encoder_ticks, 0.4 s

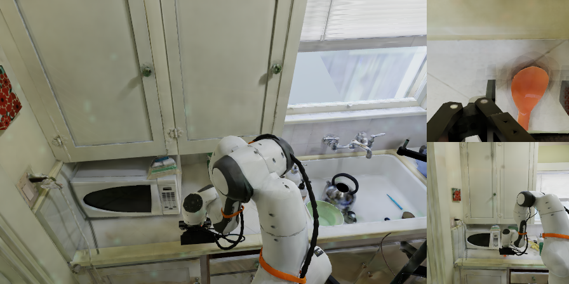R joints -5 19 -2 -141 -86 173 111, 480 -17 20, 28 -19 -94, 56 83 0, 61. Camera -132 365 1077, 62 -49 -61, -62 -78 0
1989,2265,2020,444,1064,4012,3315,61

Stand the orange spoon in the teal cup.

1991,2279,2018,455,1054,4015,3322,6
